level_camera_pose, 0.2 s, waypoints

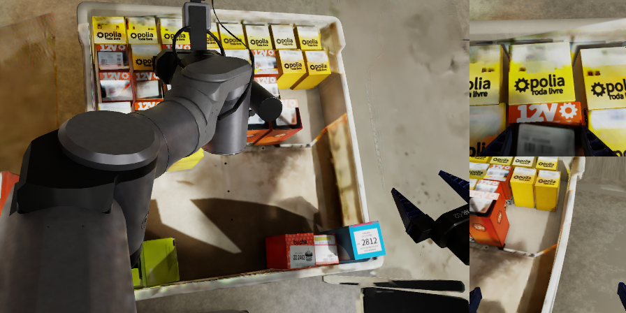R 523 606 145, -27 57 77, 94 -2 34, 103. L 135 753 393, -9 75 66, 99 0 13, 54. Camera 845, 30 92 25, 95 -31 0
R631651286473557577594498534103 L534688348491575566599500513054

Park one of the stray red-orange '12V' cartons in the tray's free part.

L534688348491575566599500513056
